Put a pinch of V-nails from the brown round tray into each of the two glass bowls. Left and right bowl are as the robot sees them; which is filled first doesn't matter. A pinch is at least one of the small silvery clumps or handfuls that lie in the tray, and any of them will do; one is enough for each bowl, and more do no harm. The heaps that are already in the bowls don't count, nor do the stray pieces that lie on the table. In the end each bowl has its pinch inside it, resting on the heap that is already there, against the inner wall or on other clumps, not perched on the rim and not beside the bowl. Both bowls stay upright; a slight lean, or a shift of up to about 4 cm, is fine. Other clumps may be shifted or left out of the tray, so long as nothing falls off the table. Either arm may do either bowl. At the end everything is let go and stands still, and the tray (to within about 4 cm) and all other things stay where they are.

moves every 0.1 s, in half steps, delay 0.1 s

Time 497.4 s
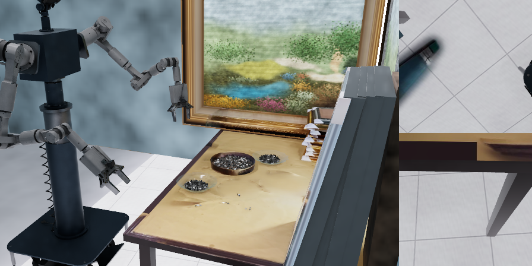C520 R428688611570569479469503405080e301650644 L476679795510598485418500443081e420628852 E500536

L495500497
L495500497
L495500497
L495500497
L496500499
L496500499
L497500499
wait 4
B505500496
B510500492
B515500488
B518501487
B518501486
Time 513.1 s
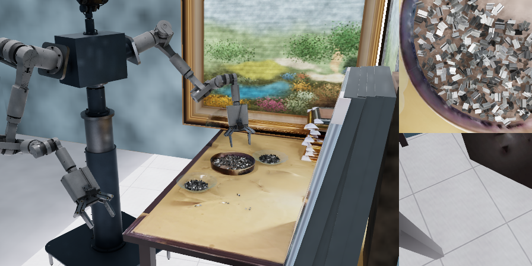C520 R421688549556568454434503425080e317650630 L547684710510598483401509495079e510628786 E500536

L410500469499514511500
L427498476499514508500
L453498485500510506500
L471500491500506506500
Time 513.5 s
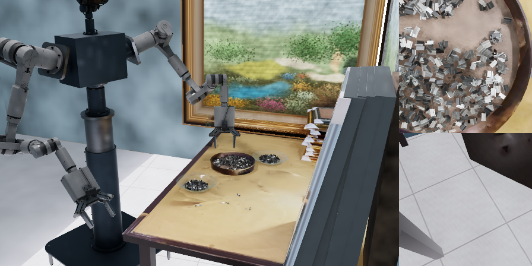C520 R421688549556568454434503425080e317650630 L529684704501598482400502505079e506631782 E500536

L488500495
hold
hold
hold
L498512504504502499460
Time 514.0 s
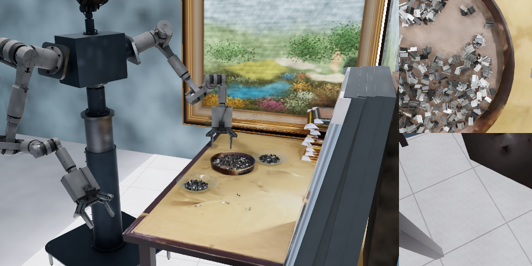C520 R421688549556568454434503425080e317650630 L526684704499598482400500507079e505632781 E500536

L496526508509506498460
L493550514516512497461
L493570519520514496481
L493566514517512499500
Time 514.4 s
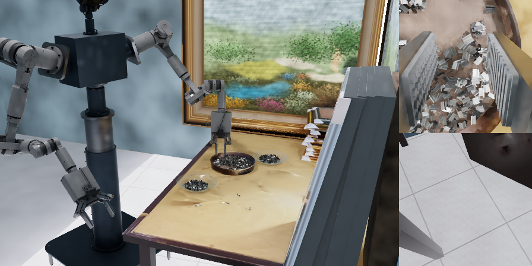C520 R421688549556568454434503425080e317650630 L526693707500600491401501514028e504632779 E500536

L495556510514512498505
L497536503509506498500
L497522500
L500510500
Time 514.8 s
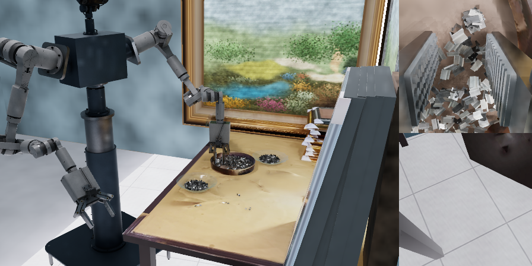C520 R421688549556568454434503425080e317650630 L525703708501600500402500520029e502632777 E500536

hold
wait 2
L497502500
L493502498
L493502498
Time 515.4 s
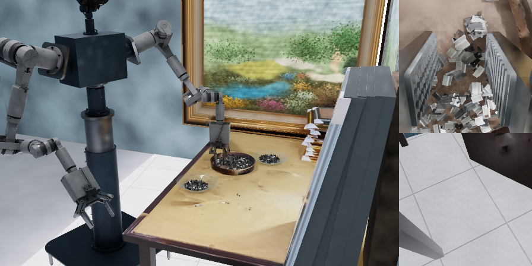C520 R421688549556568454434503425080e317650630 L525704708501600500402501520029e502632776 E500536

L493504498
L496506498
L499508498
L500508500
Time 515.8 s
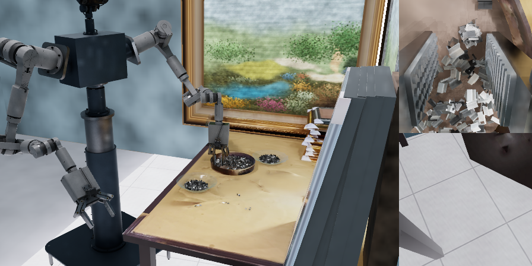C520 R421688549556568454434503425080e317650630 L524704707501600500402501520029e502633776 E500536

L500506500
L500506500
L500508500
L498508501
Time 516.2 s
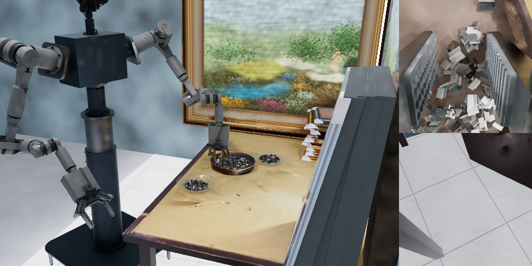C520 R421688549556568454434503425080e317650630 L524706707501600499402501520029e501633776 E500536

L500500500
L500500500
L498500501
L498498501
L498498501
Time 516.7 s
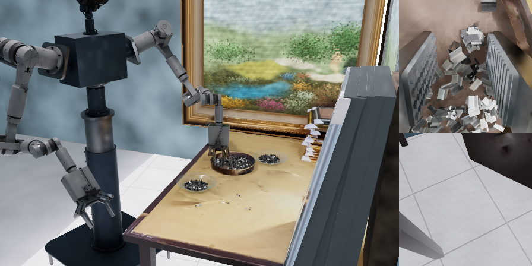C520 R421688549556568454435503424080e317650630 L524706707501600499402501520030e501633776 E500536

hold
hold
L501492504
L499486508
L499492511
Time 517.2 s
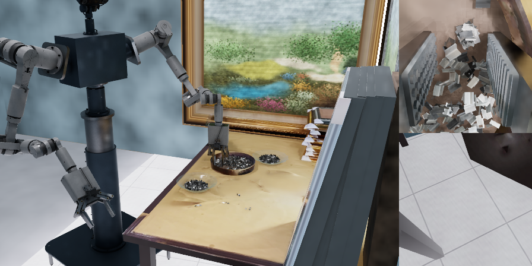C520 R421688549556568454435503424080e317650630 L523705707501600500402501520030e501633776 E500536

L503500516
L503502516
L503500513
L501500507500500500469
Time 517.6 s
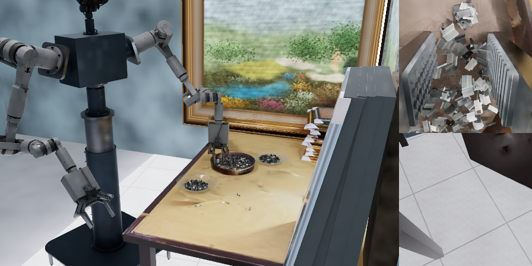C520 R421688549556568454435503424080e317650630 L524705710501600500402501520030e501634779 E500536

L500500500500500500469
L500500500500500500481
L500500500500500500485
L500500500500500500485
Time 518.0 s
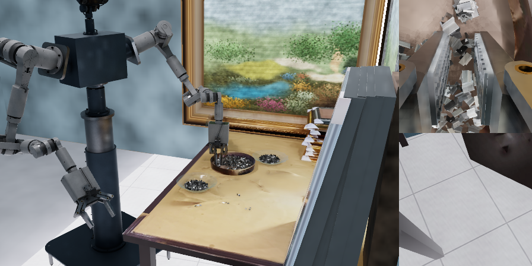C520 R421688549556568454435503424080e317650630 L524705711501600500402501520015e502634780 E500536

L500500500500500500485
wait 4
L500484500500500500507
L500470500
L497448490
L493428480
L482444447496500498500
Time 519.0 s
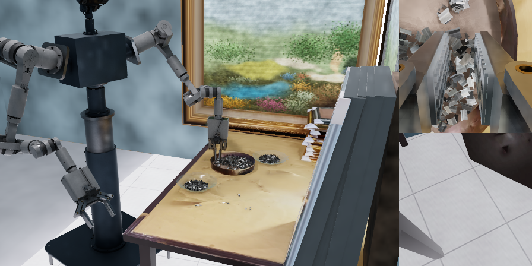C520 R421688549556568454435503424080e317650630 L522697711500600501402500520015e502632777 E500536

L467466421493500498500
L453484404493502498500
L449496391492502496500
L445498386489502496500
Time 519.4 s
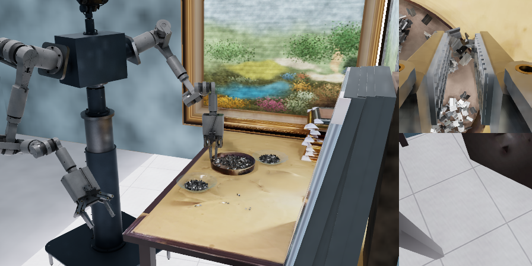C520 R421688549556568454435503424080e317650630 L515690694502600496402503519015e500630765 E500536

L447498388487500498500
L446498391489500496500
L446498391489502496500
L450506398490502498500e482470442
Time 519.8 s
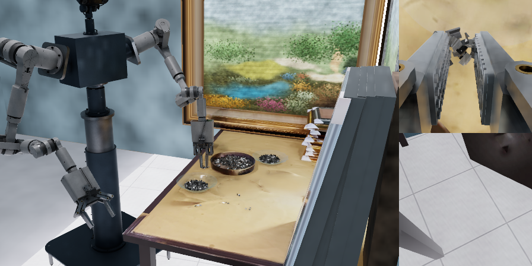C520 R421688549556568454435503424080e317650630 L504690669505599487402507519015e493627750 E500536

L455514410492500496500e486468449
L475528440493500495500
L483540465
L488534486
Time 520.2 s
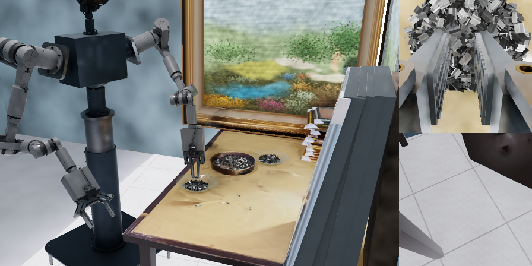C520 R421688549556568454434503424080e317650630 L496694652507598480402510519015e489622741 E500536

L496522495e513494502
L499512498e517494504
L504502502
hold
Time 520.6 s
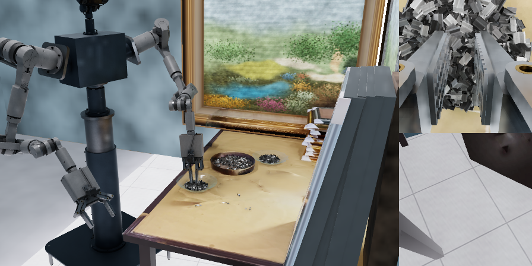C520 R421688549556568454434503424080e317650630 L495699651507598481402510519015e488621740 E500536

hold
hold
L502500499497500500525
L500500500497500500525
L500484500500500500518
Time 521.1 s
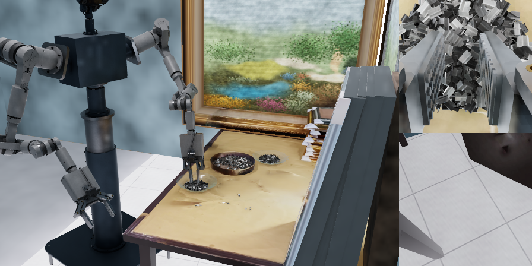C520 R421688549556568454434503424080e317650630 L495698650507598480402511519028e489621740 E500536

L500472500e526480496
L496446511e539478506
L498424525
L490438535
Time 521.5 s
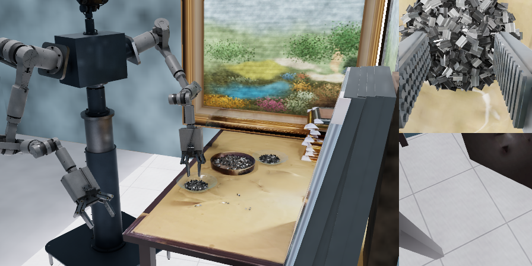C520 R421688549556568454434503425080e317650630 L495691653507598481402510519039e494619742 E500536

L487458543
L489478536
L494490524e521496516
L498496510e519490507
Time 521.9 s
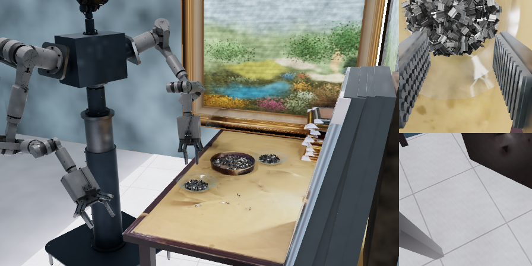C520 R421688549556568454434503425080e317650630 L492682660507598480402511519039e498620746 E500536

L503500503
hold
hold
hold
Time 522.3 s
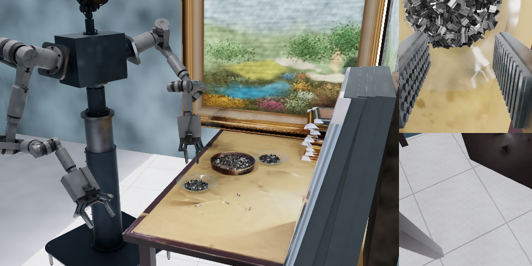C520 R421688549556568454434503425080e317650630 L493682662507598480402511519039e500619747 E500536

hold
hold
hold
hold
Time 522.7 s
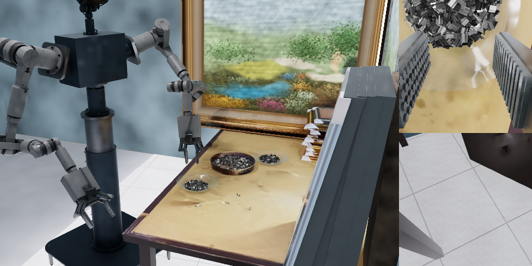C520 R421688549556568454434503425080e317650630 L493682662507598480402511519039e500619747 E500536

hold
hold
hold
hold
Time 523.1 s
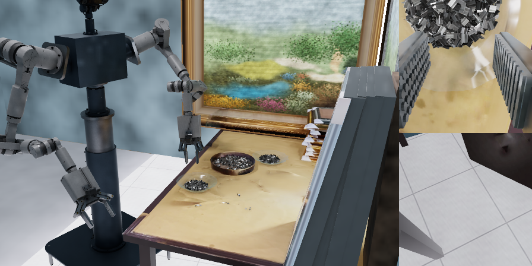C520 R421688549556568454434503425080e317650630 L493682662507598480402511519039e500619747 E500536

hold
hold
hold
hold
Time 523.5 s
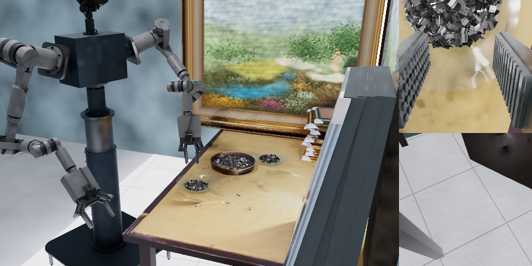C520 R421688549556568454434503425080e317650630 L493682662507598480402511519039e500619747 E500536

done
